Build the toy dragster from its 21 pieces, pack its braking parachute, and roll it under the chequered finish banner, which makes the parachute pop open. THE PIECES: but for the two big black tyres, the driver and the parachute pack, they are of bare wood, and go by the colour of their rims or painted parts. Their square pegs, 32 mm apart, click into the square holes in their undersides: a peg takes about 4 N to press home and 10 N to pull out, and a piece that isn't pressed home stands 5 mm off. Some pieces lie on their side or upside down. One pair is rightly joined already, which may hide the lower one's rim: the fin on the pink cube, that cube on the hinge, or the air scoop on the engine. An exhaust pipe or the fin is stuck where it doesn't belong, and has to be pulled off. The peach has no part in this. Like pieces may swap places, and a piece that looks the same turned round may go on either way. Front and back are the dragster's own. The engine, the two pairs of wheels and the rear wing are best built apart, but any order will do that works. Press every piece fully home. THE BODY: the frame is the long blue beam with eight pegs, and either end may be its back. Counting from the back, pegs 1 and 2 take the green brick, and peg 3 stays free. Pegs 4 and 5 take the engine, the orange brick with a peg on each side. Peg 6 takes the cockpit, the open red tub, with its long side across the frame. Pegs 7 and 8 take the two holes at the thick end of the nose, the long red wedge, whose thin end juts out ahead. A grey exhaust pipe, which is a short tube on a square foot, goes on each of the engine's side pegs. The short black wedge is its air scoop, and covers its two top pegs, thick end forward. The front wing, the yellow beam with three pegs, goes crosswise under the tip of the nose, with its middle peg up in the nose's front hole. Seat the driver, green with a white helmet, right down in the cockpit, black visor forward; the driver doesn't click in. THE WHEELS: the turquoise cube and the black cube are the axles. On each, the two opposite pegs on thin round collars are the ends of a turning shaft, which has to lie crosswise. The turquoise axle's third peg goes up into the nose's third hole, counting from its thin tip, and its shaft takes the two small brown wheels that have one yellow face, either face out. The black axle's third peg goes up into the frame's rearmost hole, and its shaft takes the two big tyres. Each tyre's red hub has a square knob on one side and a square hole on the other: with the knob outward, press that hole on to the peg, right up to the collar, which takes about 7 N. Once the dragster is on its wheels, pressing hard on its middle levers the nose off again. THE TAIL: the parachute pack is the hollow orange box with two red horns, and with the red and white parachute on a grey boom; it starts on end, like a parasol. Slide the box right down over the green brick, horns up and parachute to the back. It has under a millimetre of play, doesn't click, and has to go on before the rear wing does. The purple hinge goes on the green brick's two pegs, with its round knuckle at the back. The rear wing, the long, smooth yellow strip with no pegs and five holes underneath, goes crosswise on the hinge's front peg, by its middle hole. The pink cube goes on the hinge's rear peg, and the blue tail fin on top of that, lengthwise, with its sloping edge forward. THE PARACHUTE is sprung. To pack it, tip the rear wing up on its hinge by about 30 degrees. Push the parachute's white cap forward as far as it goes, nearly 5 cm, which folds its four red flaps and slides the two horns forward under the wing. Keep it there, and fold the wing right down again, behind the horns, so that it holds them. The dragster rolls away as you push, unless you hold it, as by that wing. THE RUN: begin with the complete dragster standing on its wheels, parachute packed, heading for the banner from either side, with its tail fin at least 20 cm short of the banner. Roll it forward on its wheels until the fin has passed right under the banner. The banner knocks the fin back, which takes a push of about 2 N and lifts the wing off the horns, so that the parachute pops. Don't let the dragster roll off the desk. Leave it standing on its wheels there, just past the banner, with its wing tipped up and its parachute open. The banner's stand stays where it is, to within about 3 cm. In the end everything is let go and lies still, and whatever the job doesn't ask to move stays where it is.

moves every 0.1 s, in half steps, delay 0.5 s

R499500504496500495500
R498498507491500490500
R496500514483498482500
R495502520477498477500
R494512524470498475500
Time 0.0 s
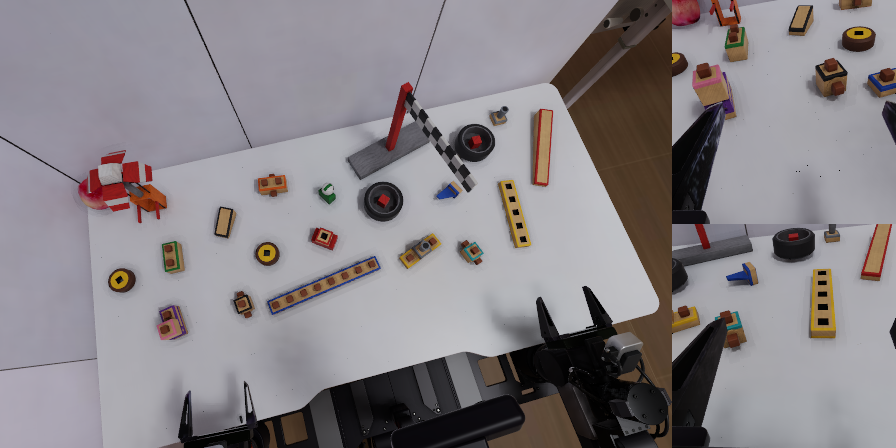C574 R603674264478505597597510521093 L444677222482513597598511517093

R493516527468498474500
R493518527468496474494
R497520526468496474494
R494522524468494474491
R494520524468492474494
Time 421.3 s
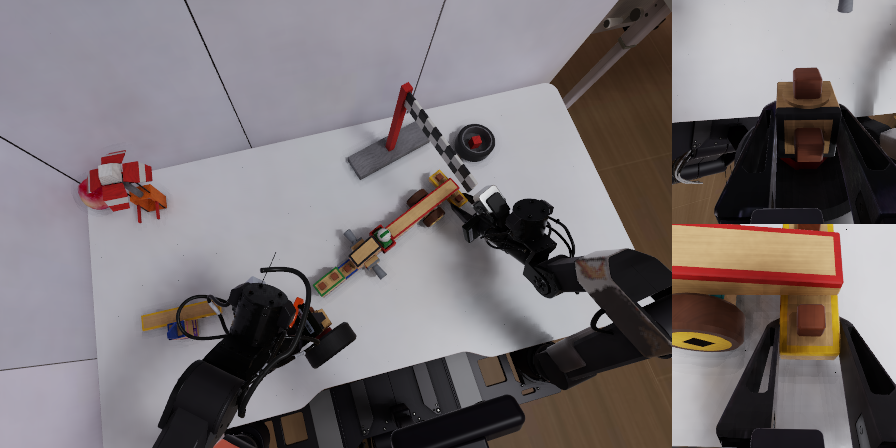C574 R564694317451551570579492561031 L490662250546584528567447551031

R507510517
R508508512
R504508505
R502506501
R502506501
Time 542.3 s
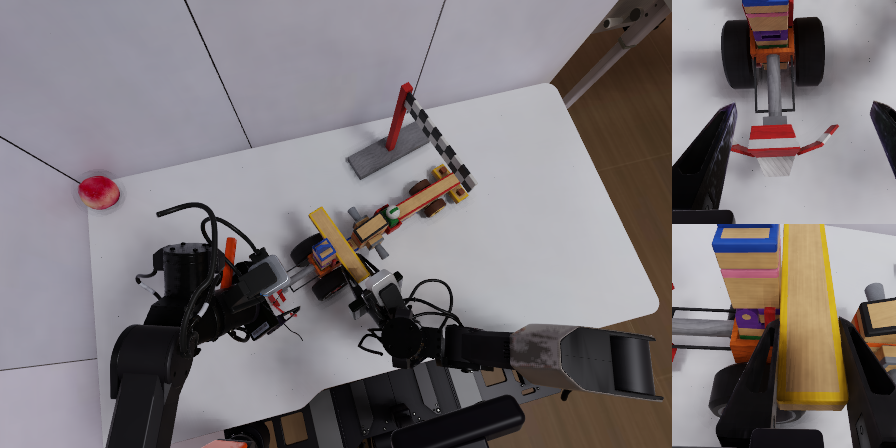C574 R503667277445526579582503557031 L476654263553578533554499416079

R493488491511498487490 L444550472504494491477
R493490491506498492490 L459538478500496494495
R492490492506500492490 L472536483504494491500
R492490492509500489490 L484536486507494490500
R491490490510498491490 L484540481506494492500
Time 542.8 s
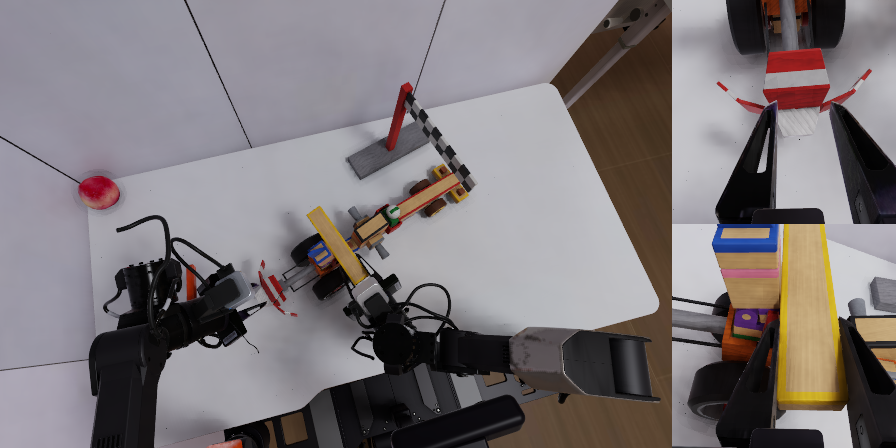C574 R502665277449526582581483556031 L463665260558574535552500414022

R493492491507498494490 L489532484505496495500
R494492493 L493520490
R494492493505498495490 L505512496
R493490491506498492490 L511506503
R493490491506500492490 L516504504
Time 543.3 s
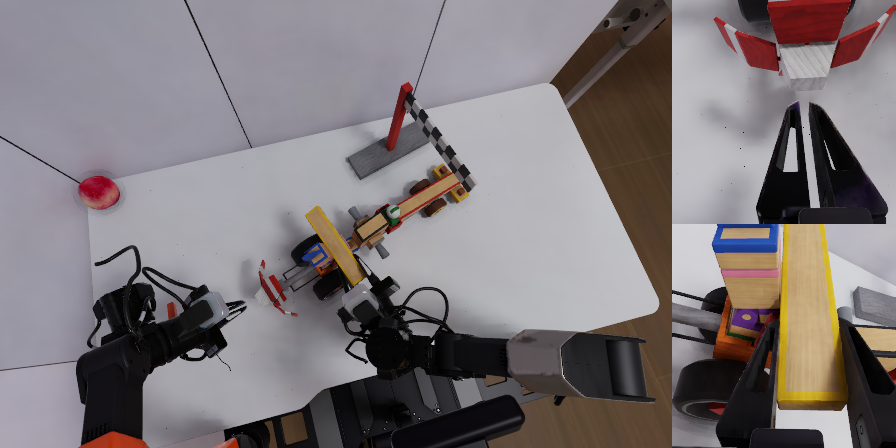C574 R502664276452525584579470554031 L456673257562567541554502416006

R493490491507500494490 L518504505
R493492491507498494490 L518506505
R494492493505498496490 L515506500
R493492491505498495490 L508504498
R493490491508498492490 L503504497
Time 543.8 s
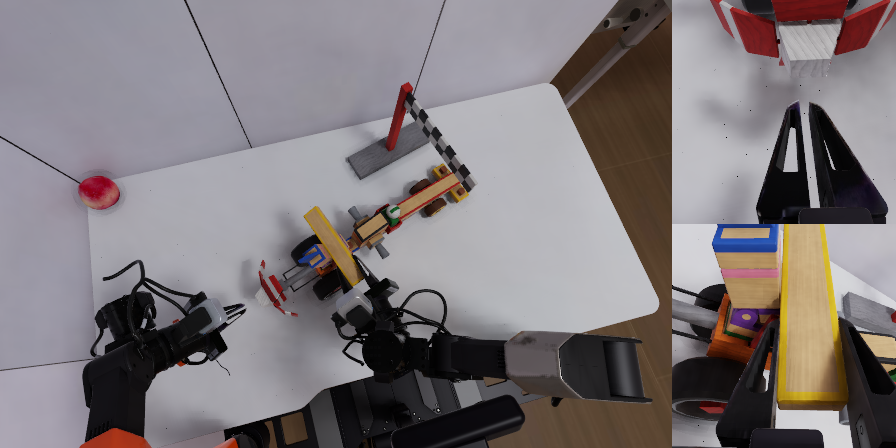C574 R501663276454525585576462552031 L455676256562565544556502417006

R493492491505498495490 L503504497
R494494493 L503504497
R496494493 L503504497
R496494493
R496494493
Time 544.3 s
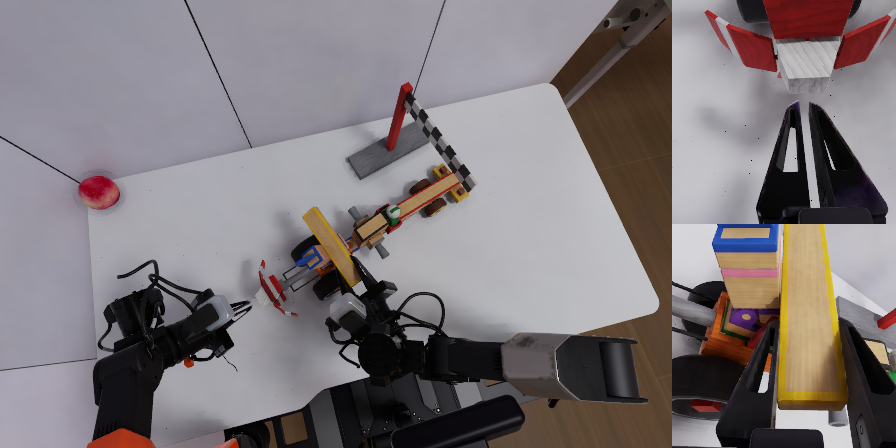C574 R501662276455524586573453550031 L457677257562565544556503417006

R496494493
R498496494
R499496496
R499496498
hold
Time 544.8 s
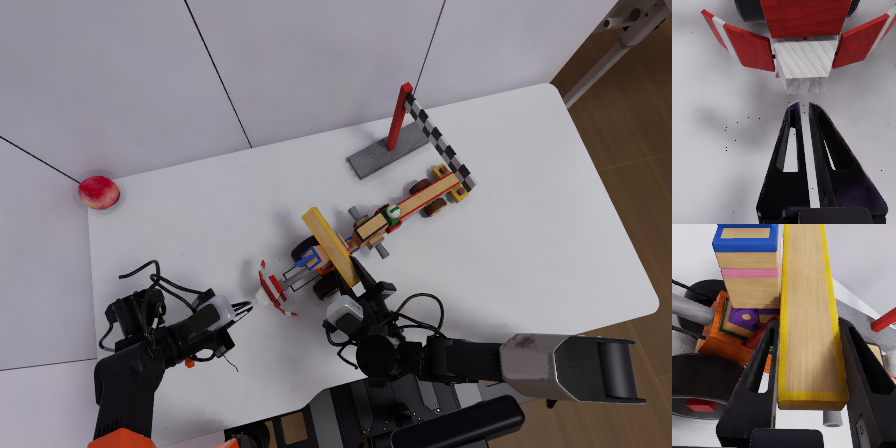C574 R500662275456523587571451550031 L458677257562565543556502417006

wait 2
L506500500497498497500
L512502499494496493500
L516504504496498495500
L519504507
L520502511
L520502511
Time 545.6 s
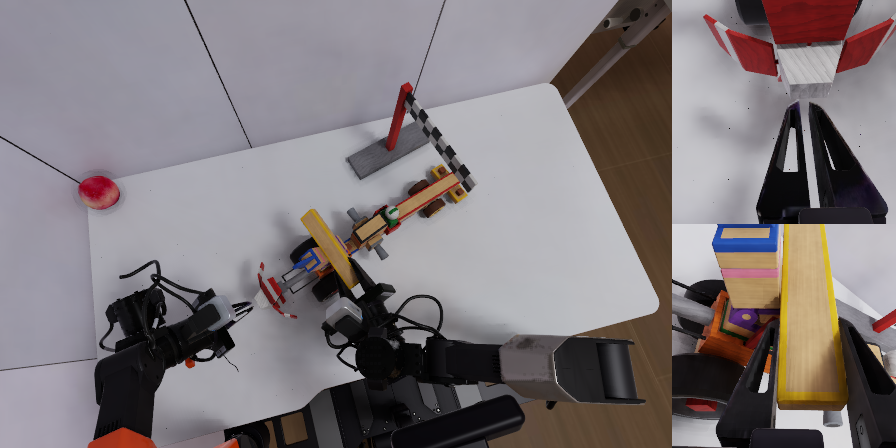C574 R500662275455523586571451550031 L458677257562565543556501417006

L520502511
L520504513498502499500
L520504513
L520504513
L520502513
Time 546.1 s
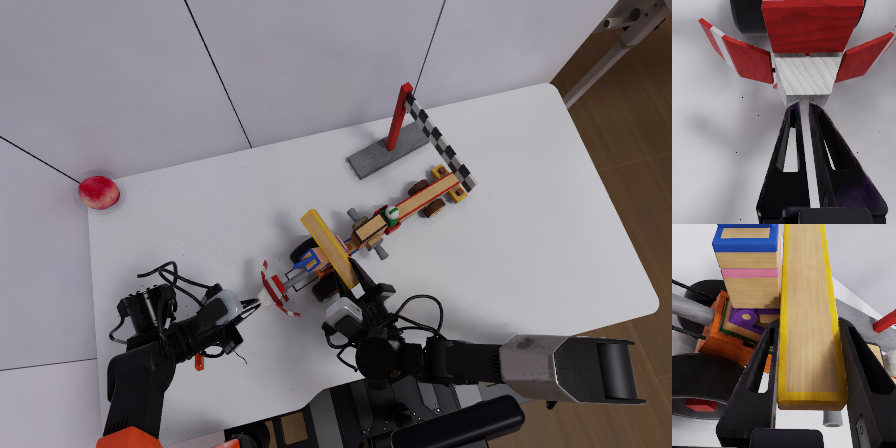C574 R500662275455524586571451550031 L461678259563564543558498418006

L520502513
L513502509
L512502507
L513502509
L513502509
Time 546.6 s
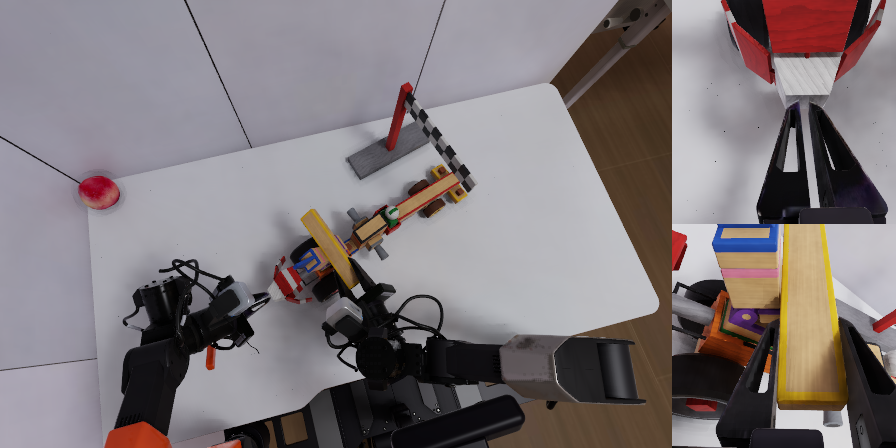C574 R500662275455524586571451550031 L466679262563565542558497418006

L513502509
L515502508
L515502508
R495500497 L510502506
R494500493 L509502502
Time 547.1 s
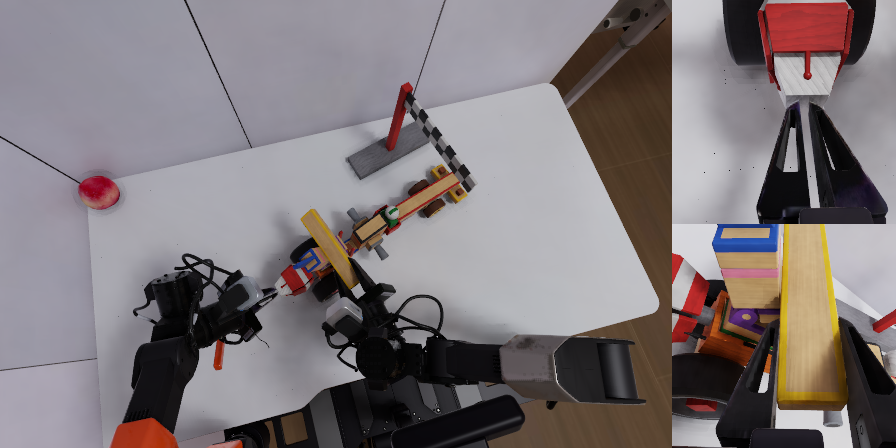C574 R500662275455524586571451550031 L469679264563565542558497418006

R494502493 L506502500
R494500493 L506502500
R495500495 L506502500
R495502495 L506502500
R495500495 L506502500
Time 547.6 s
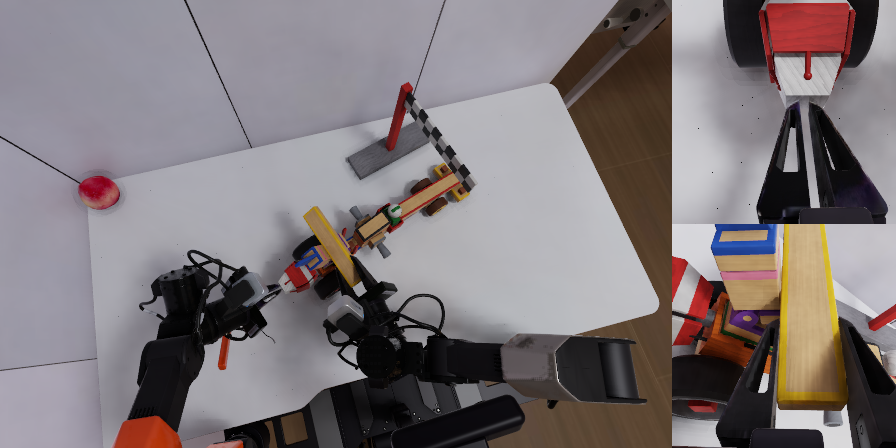C574 R501662275457523587572450549031 L470679265563565543558498419006

R495500495 L506502500
R495500495 L506502500
R495500495 L506502500
R495500495 L506502500
R495500495 L506502500
R495500495 L506502500
R498502499496500507490 L506502500
R499504502493500512490 L506502500
R501506504489500520490 L506502500
R504508505484498523490 L508502500
R504508505482498526490 L508502500
R504508505482498526490 L508502498
R504510505482498526490 L508502498
R504510505482498526490 L508502498
R503510503482498526490 L508502498
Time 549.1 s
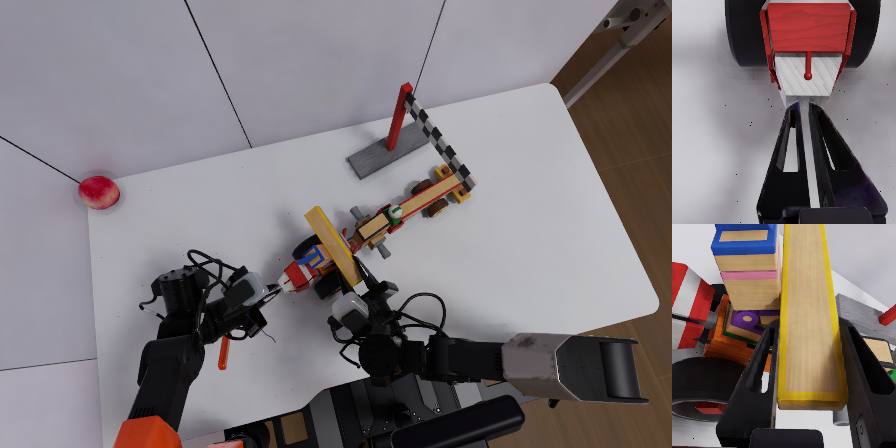C574 R502663276456524586576460551031 L470679266562565543559498419006

R501510504482498526490 L508502498
R501512504482498524490 L508502498
R501512504484498523490 L508500498
R501512502484498525490 L510500497
R501512502482498526490 L510502497
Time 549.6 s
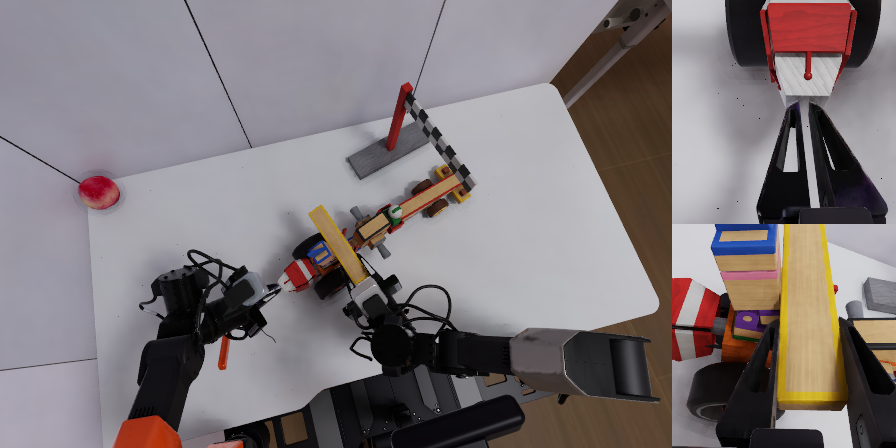C574 R503665277450526583582485555031 L470679266562565544559498419006

R501510502485498521490 L510502497
R499508502488498516490 L510502497
R498504499495498505490 L510500497
R496502495502498493490 L510502497
R496504495504498493490 L503498495501502498500
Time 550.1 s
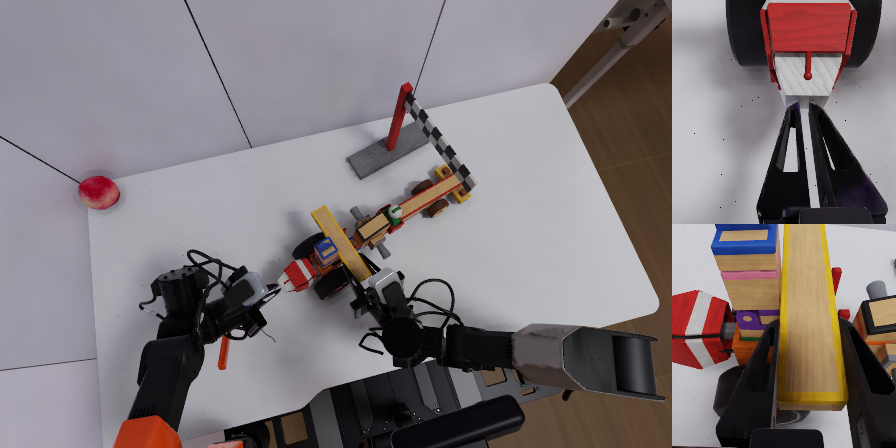C574 R504667278445526579583511555031 L470679266562565544559498419006

R496504495 L497494490
R497504497 L493492490
R499504498 L491494490
R501504502 L489494491
R503504503 L487494491
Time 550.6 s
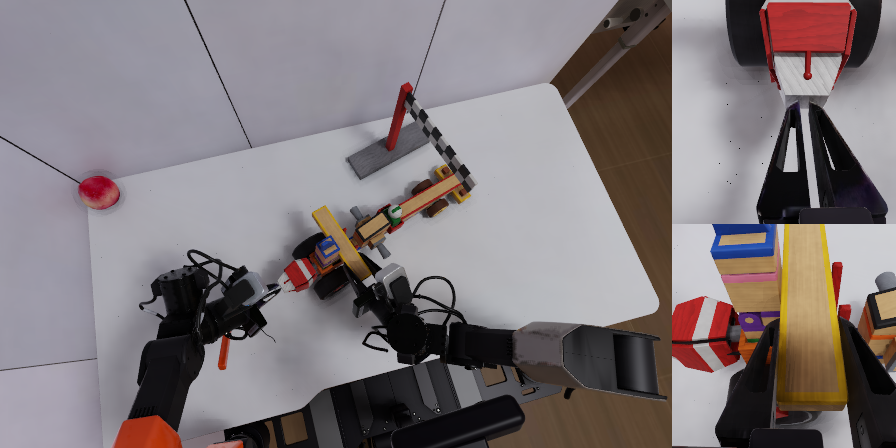C574 R504668278443526578582519554032 L470679266562565544559498419006

R506504507 L480494487
R507504509 L473494485
R507504509 L472494487
R507504509 L478494494
R506504507 L482494495
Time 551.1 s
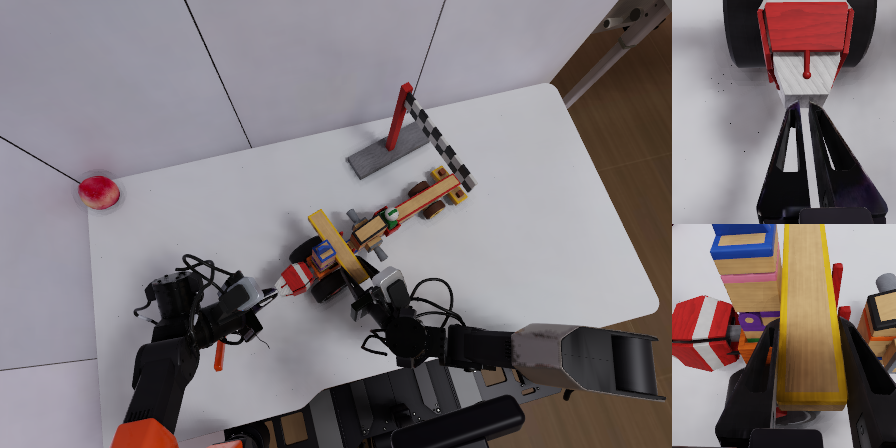C574 R503667276441526576580519556032 L469679263564565542557497418006

R505504505 L481496493
R505504505 L481498493
R504502505 L481498493
R503502503 L481498493
L484496494
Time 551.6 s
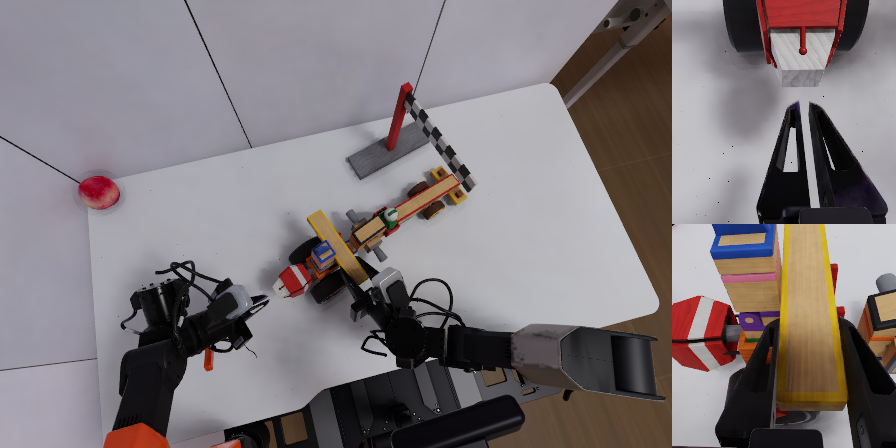C574 R503667276441526576580519556032 L465679260564564542557497418006

L489496499
L494498500
L494498502
L494498502
L494498502
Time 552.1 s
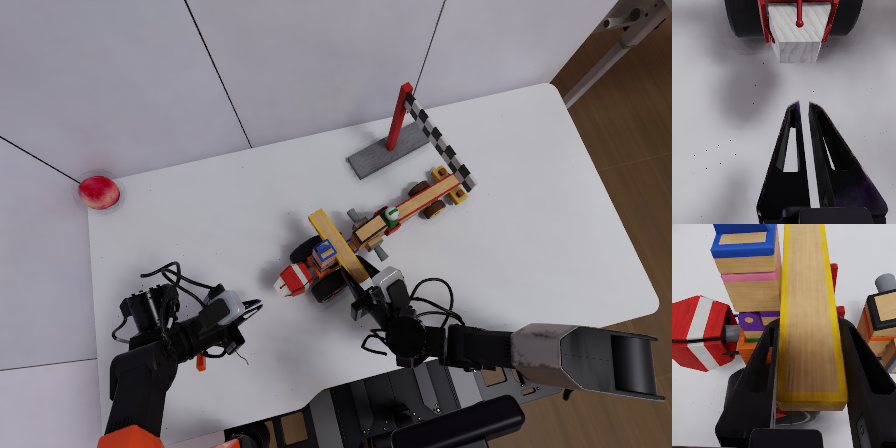C574 R503668276441526577581518556032 L462678258564564542557497418006

L496498501
hold
hold
hold
hold
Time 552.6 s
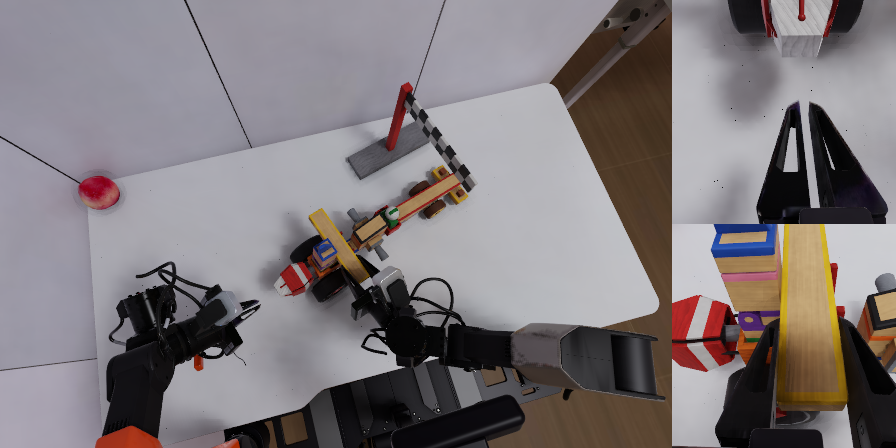C574 R503668277441526577581518556032 L461678258564564543557497418006

R499502498499498498522
R500504500499498498522
R506490492500500500519
R512478482
R531468479499498496500
R548466480497496497500
R563478501496496495500
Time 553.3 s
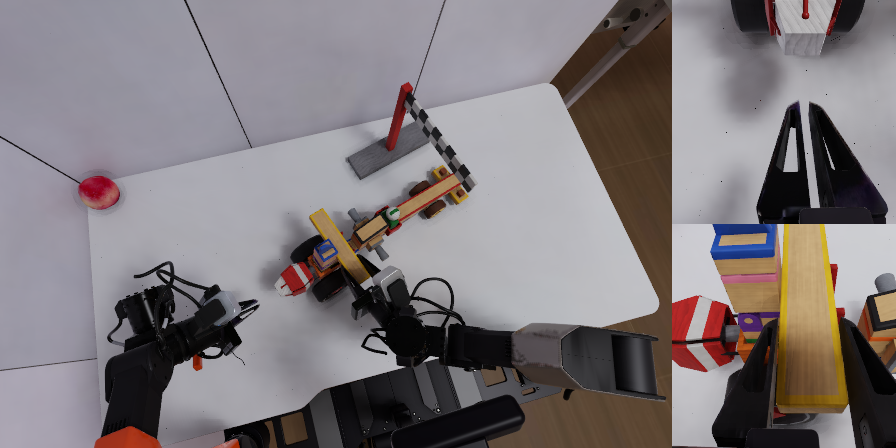C574 R503668277442526577581518556042 L460678258563564543558498418006

R567496517498496492500
R573510531497500488500
R550508521498500492500
R548508522498500494500
R555514526496498493500
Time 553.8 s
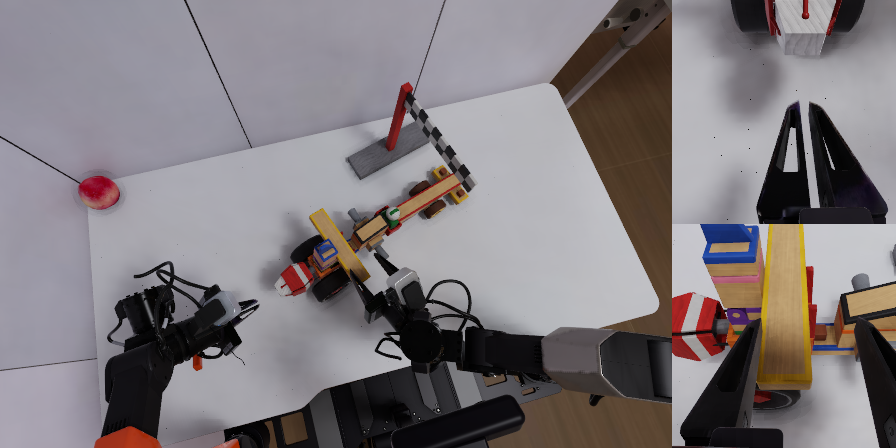C574 R510663275443529577582516555052 L460678258563564543558498418006

R567518533495500491500
R571516538496502493500
R571518538496500493500
R569518539496502495500
R568520541496502495500
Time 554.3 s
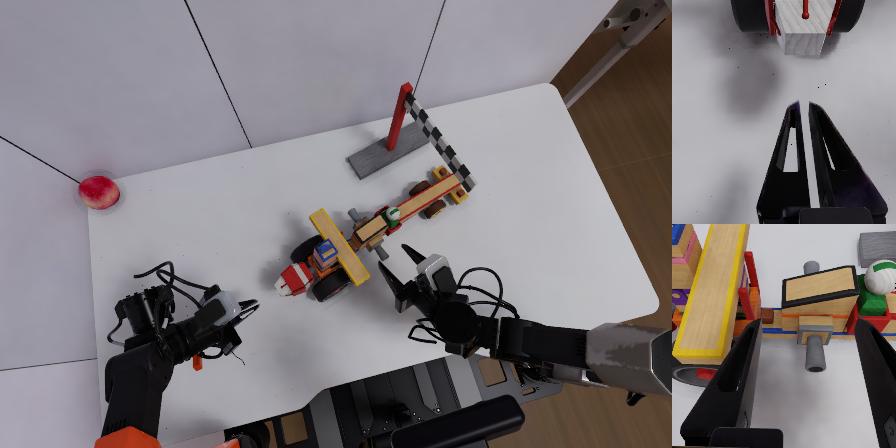C574 R523665280443535575582511557052 L460678258563564543558498418006

R566524542495502495500
R566526544495502495500
R565530546495502495500
R563534549495504495500
R563540549492504494500
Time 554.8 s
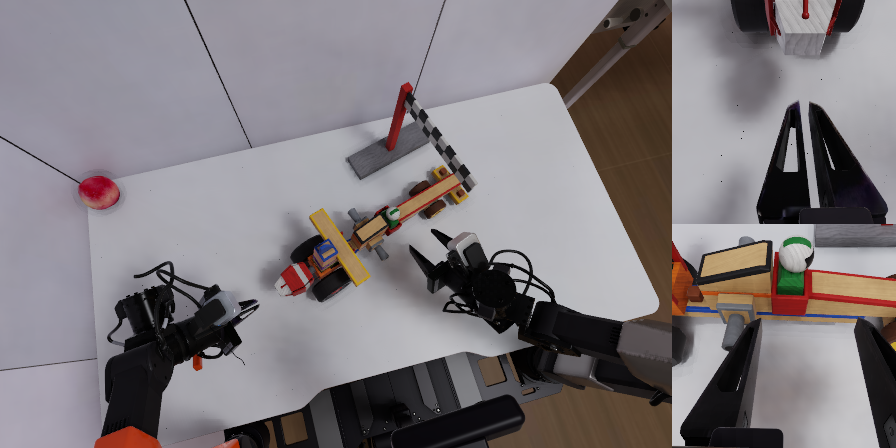C574 R538670289445541573582508557052 L460678258563564543558498418006

R542530530495502495500
R538536533493504496500
R540540539493500498500
R551550550491502496500
R536540533493502496500
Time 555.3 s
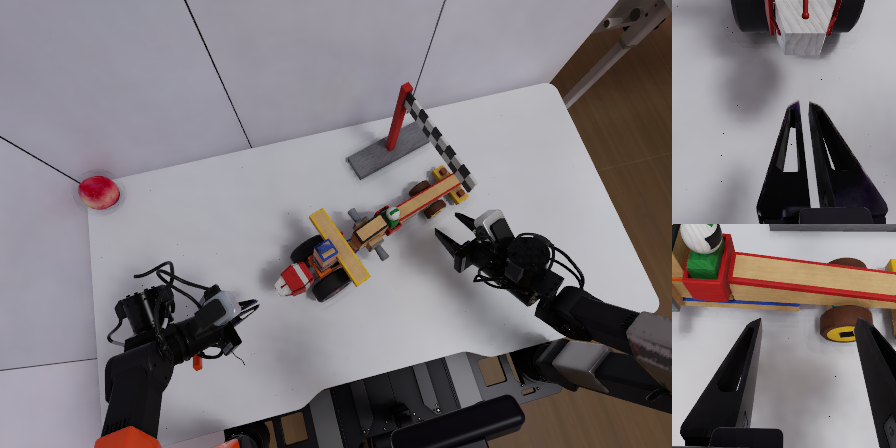C574 R552675299445545570581508558052 L460678258563564543558498418006

R527538530493502498500
R519536530
R524542533494502500500
R520540526492500500500
R514534521492500500500
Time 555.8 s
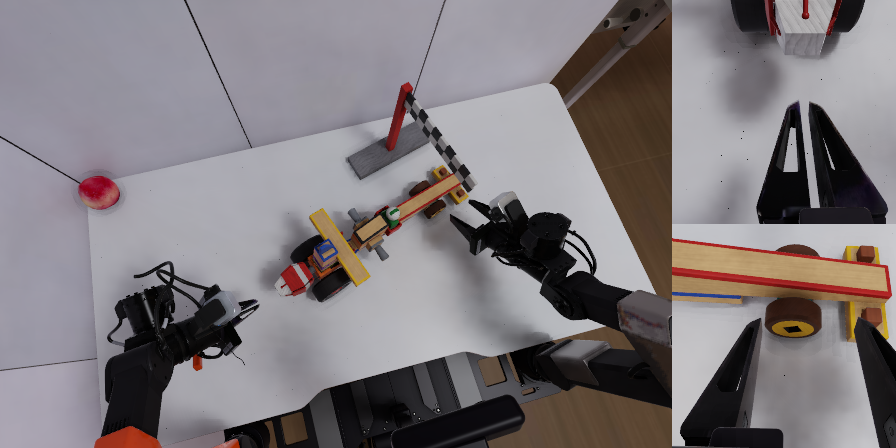C574 R562681308446548569581509558052 L460678258563564543558498418006

R508524512
R505520511
R503518510
R503520510
R501520510
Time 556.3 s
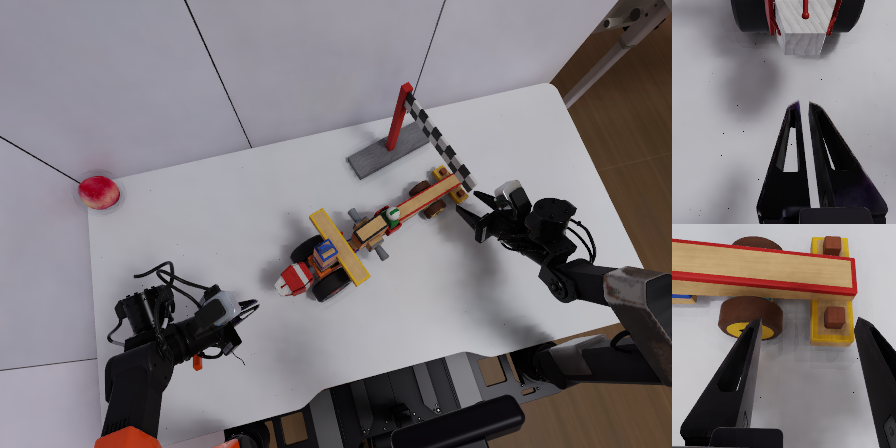C574 R566687314446549568581511557052 L460678258563564543558498418006

R501520510
R503520510
R502516506
R499510502
R496506499
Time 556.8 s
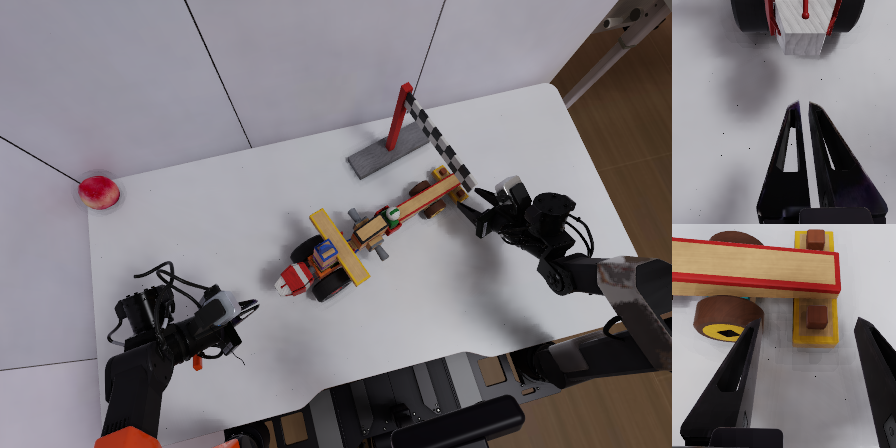C574 R568689317446549568582511557052 L460678258563564543558498418006

R496506499
R497508497
R497508497
R497506497
R498504499
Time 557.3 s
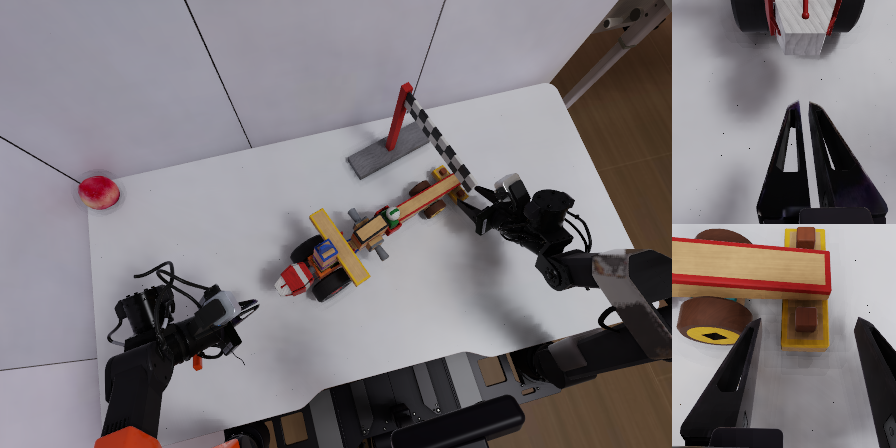C574 R569691319446549568582511556052 L460678258563564543558498418006

hold
hold
hold
hold
R495510497497500503500
R493518496495500504500
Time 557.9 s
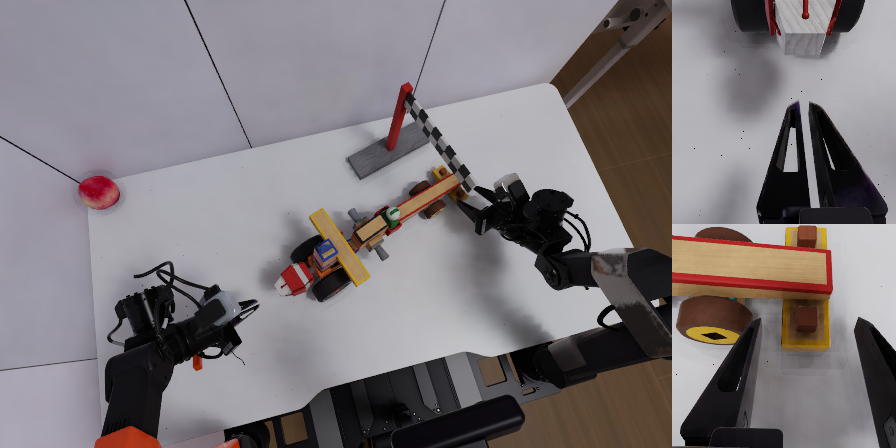C574 R568692319446550568582512557052 L460678258563564543558498418006

R489528499494500502500
R487532506
R488530508
R491530507
R495514504498502501460
R497502503501502502460
R508498508502500501461
R518500514502500501469
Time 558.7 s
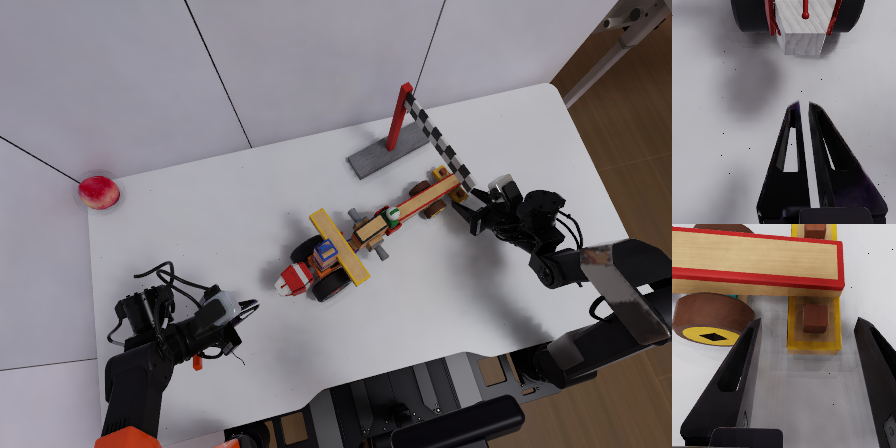C574 R566695319445550567581514557052 L460678258563564543558498418006

R539500527500502500469
R551502535500502500469
R562500545
R569502547
R548502532
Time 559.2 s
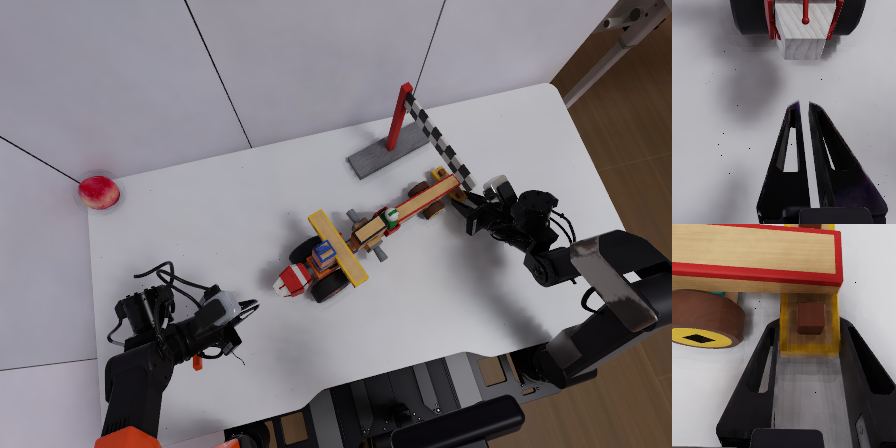C574 R566698320445550566581514557031 L460678258563564543558498418006

R550502532
R556502536
R550504532
R553504535
R556504538
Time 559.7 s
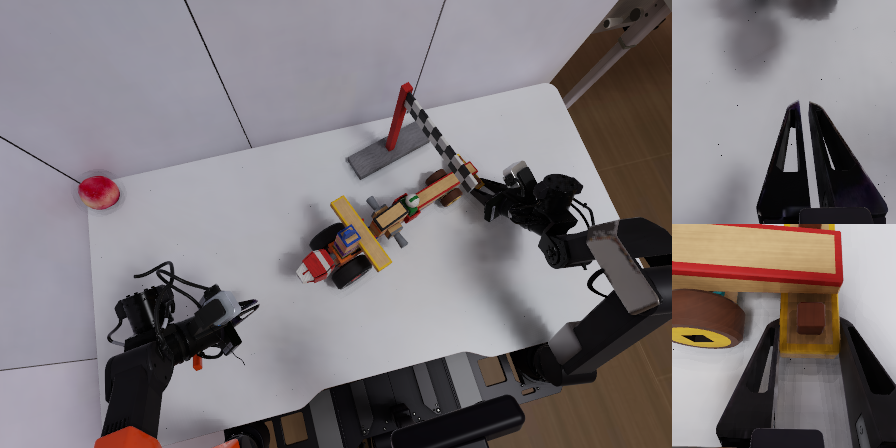C574 R577698329444550567581514557031 L460678258563564543558498418006

R548506532
R554506531
R558506536
R550506530
R555508532
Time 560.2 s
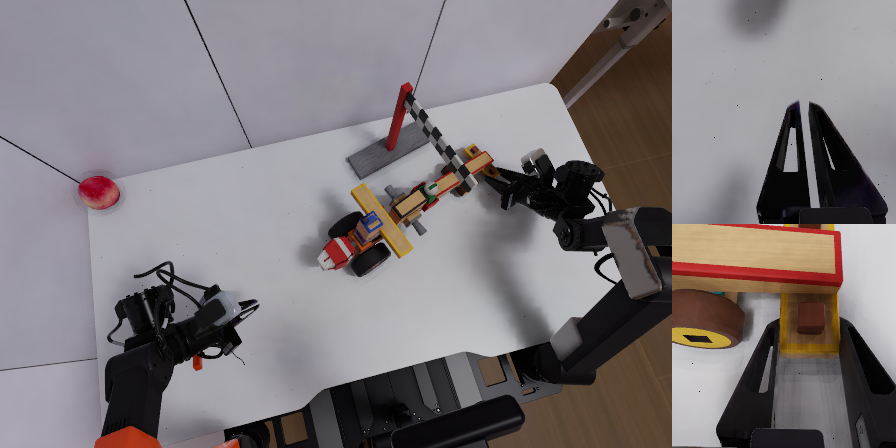C574 R587698336444549566580513558031 L460678258563564543558498418006

R558508536
R547508528
R552510531
R558510536
R550510530
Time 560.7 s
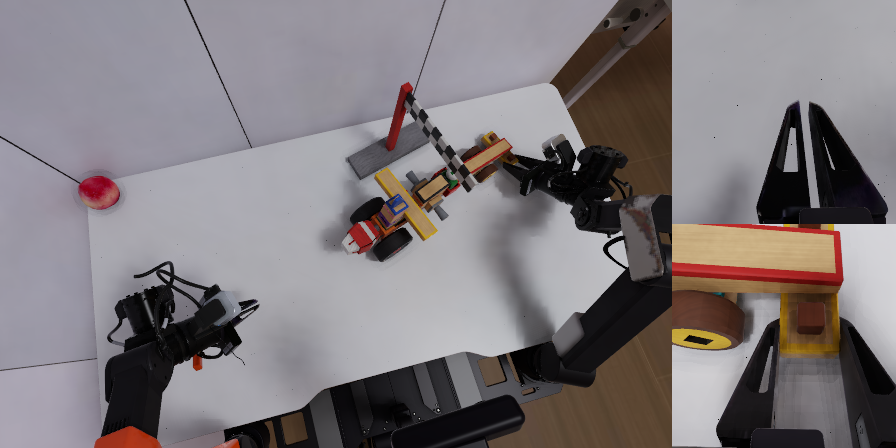C574 R598698343444549567581513558031 L460678258563564543558498418006

R548512524
R544510523
R547512526
R547512526
R542512524
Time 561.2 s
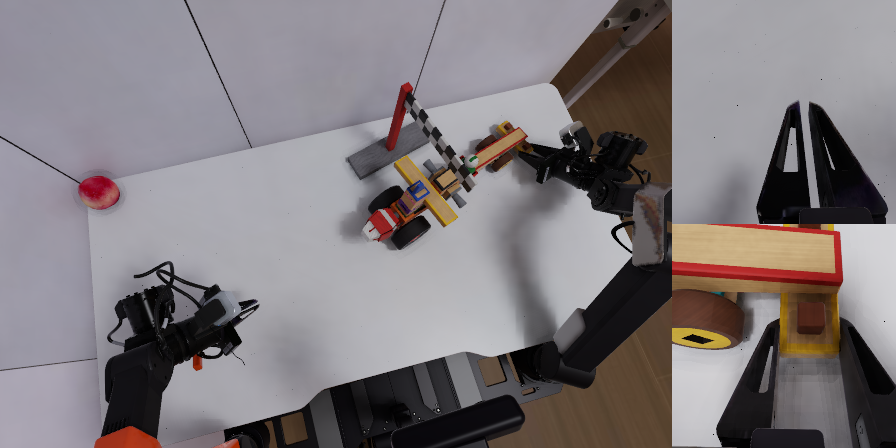C574 R609698351444549567581513558031 L460678258563564543558498418006

R541512522
R541512522
R541514522
R546514523
R546514523
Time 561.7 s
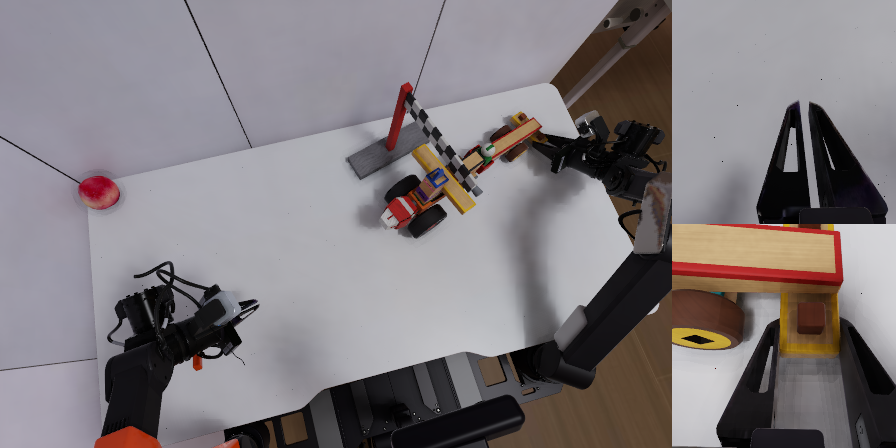C574 R618698357444549567581513558031 L460678258563564543558498418006

R548516522
R548516522
R550516523
R550516523
R537518515
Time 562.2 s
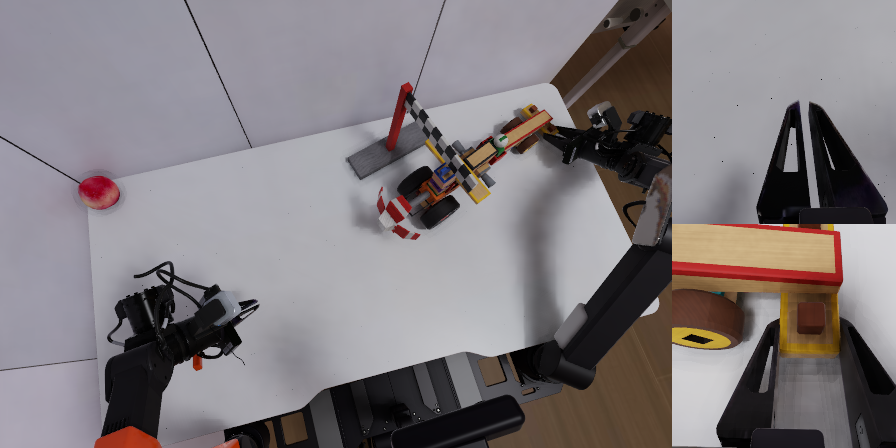C574 R625698363444549567580513558031 L460678258563564543558498418006

R535518513
R532516512
R535518513
R527516509
R524516506
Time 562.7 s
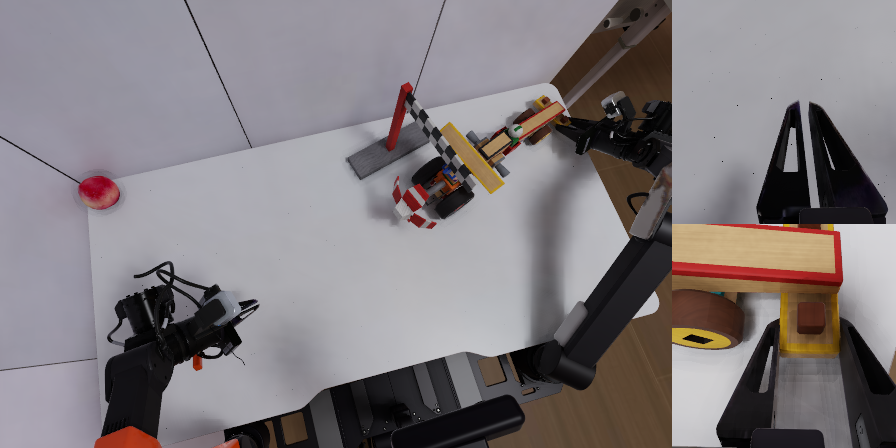C574 R633698368444549567580513558031 L460678258563564543558498418006

R522518504
R522518506
R522518506
R522518506
R518518503
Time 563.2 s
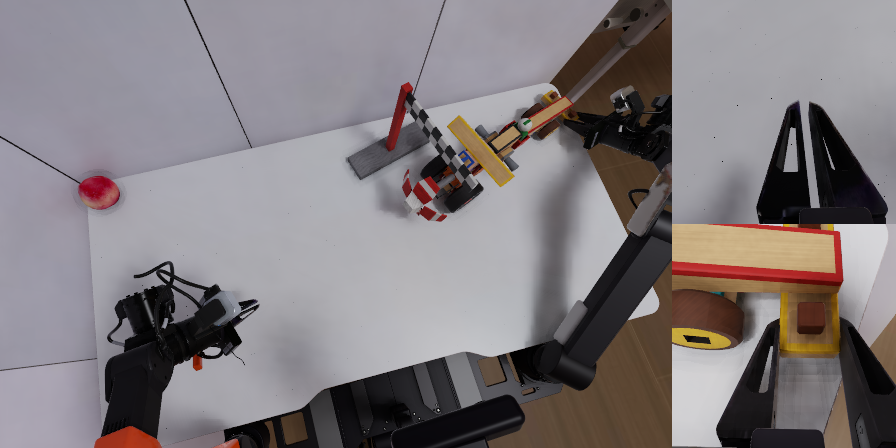C574 R638698372444549567580513558031 L460678258563564543558498418006

R513518501
R510516497
R507516496
R507516496
R507516496
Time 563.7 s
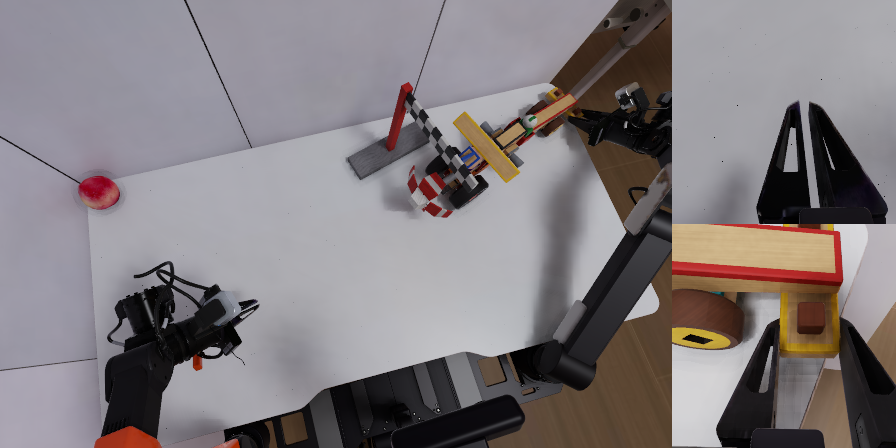C574 R641698374444549567581512558031 L460678258563564543558498418006

R507516496
R507516496
R505514496
R505514496
R505514496
R505512496
R503512497
R503512495
R503512495
R503512495
R503512495
R503512495
R503512495
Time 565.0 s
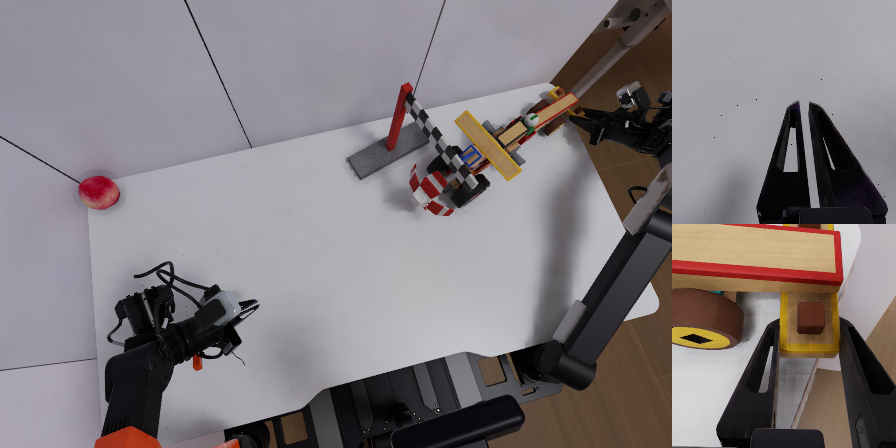C574 R642699374444548568581512558031 L460678258563564543558498418006

R503512495
R503512495
R503512495
R501512496
R501512496
R500516494494502502523 L500500500500500500540
R500522492492502502523 L500500500500500500540
R498518492493500504519 L500500500500500500540
R491482507506496500500 L500500500500500500540
R493466504506496498500 L500500500500500500529
R496452499508496498500 L500500500500500500514
